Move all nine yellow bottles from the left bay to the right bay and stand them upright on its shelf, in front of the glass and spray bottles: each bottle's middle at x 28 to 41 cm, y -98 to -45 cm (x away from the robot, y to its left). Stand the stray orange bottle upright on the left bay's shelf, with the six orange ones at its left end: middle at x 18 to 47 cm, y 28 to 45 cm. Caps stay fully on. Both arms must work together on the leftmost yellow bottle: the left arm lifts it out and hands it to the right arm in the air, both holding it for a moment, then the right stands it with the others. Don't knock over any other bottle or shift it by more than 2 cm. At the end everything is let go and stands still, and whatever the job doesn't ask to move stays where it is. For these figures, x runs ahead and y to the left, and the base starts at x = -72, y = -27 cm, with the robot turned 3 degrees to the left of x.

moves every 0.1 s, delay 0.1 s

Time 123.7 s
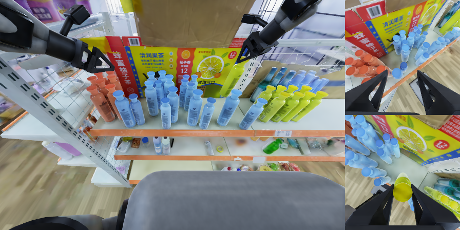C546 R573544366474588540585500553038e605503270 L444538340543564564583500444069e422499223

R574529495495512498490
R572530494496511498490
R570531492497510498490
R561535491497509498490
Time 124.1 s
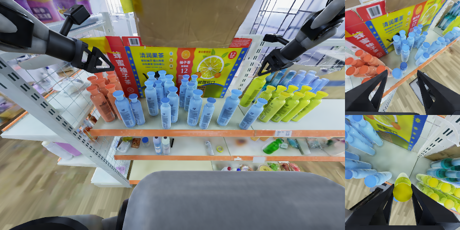C546 R601557364483592536592501539038e609506267 L444538340543564564583500444069e422499223

R554537491498508498490
R535536494499505499490
R522534496499504500490
R511525499
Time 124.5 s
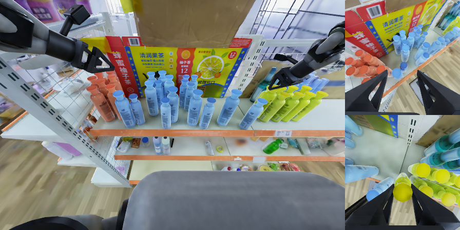C546 R618573361488593534595501531038e612510265 L444538340543564564583500444069e422499223

R507517501
R504508502
R504504502
R504501502
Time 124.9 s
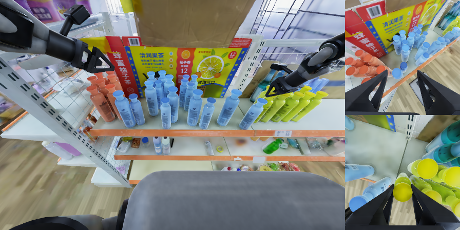C546 R620581361488594533595502530038e613513266 L444538340543564564583500444069e422499223

R504501501
R503499501
R503498501
R503497502
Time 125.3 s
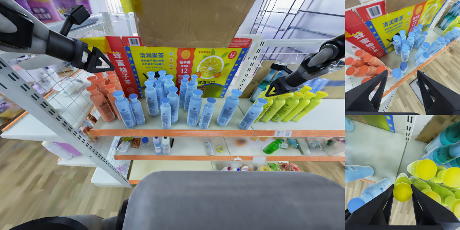C546 R620581361488593534595501530038e613513266 L444538340543564564583500444069e422499223

R503497502
R503498501
R502498501
R502499500
R502499500
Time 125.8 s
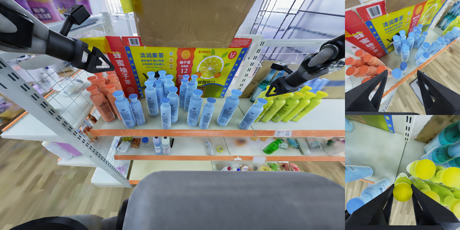C546 R621581362489593535596501530038e613513266 L444538340543564564583500444069e422499223

R501498500
hold
R501499500500500499520
R501499500500500499520
R500499500500500500518
hold
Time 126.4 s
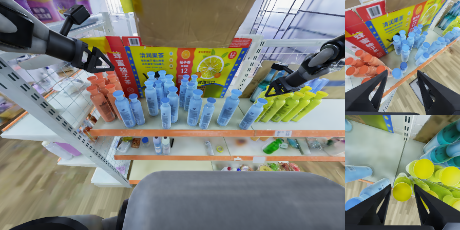C546 R621581362489593535596500529056e613513266 L444538340543564564583500444069e422499223

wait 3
R500493499
R499488498
R501475494502500501500
R502461491503500501500
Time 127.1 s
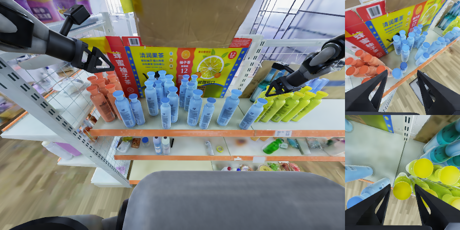C546 R621579361489593535596500529056e613512264 L444538340543564564583500444069e422499223

R512452484508502502500
R517450479512504503500
R523459474514504503500
R526470471512504502500
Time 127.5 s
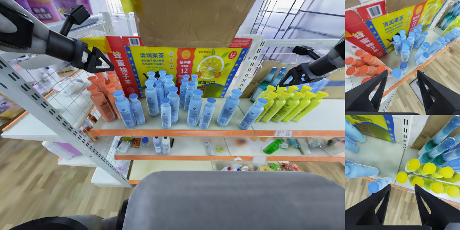C546 R625562355486587547596500528056e614506253 L444538340543564564583500444069e422499223

R519482475508503502500
R513489482506503502500
R506493490504501501500
R502494494
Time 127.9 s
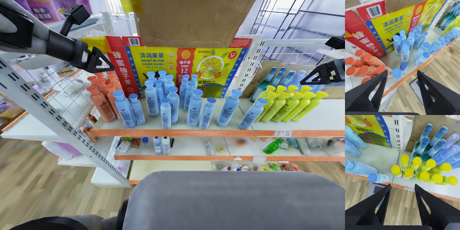C546 R632555347487581557597500523056e614501240 L444538340543564564583500444069e422499223

R500497497
hold
R497501500
R498501500
